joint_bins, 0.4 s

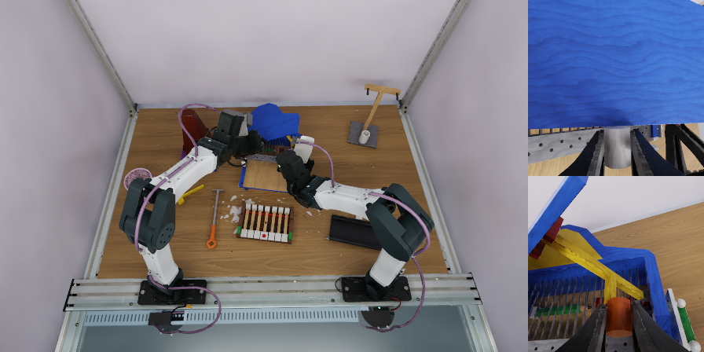R joints 43 100 56 13 42 35, 408 -75 159, 92 -5 -38, -14 -97 -21, 16. L joints -26 104 78 -16 19 -40, 428 30 175, 49 -61 -62, -11 -75 65, 17. Camera -146 26 968, 50 0 -87, -1 -100 -1

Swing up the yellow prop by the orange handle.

128 128 128 128 128 128 36 128 129 129 127 127 129 95
